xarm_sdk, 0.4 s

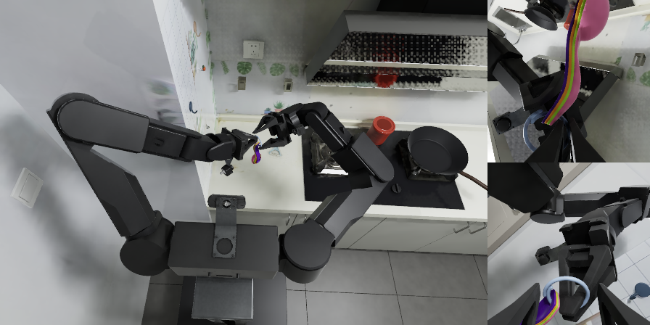R 328 -77 540, -64 76 5, 50 38 78, 52. L 336 -61 532, 50 -77 -39, 70 63 -34, 6. Camera -185 -45 1271, 51 1 -86, 5 -100 1
right.set_servo_cartesian([327.5, -77.4, 540.2, 86.6, -38.9, -137.8])
right.set_gripper_position(445)
left.set_servo_cartesian([335.6, -60.7, 532.1, -138.8, 58.7, 168.7])
left.set_gripper_position(47)

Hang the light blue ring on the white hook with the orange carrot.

right.set_servo_cartesian([323.0, -78.9, 541.4, 86.6, -38.9, -137.5])
right.set_gripper_position(453)
left.set_servo_cartesian([335.6, -60.8, 532.2, -138.6, 58.7, 168.9])
left.set_gripper_position(0)
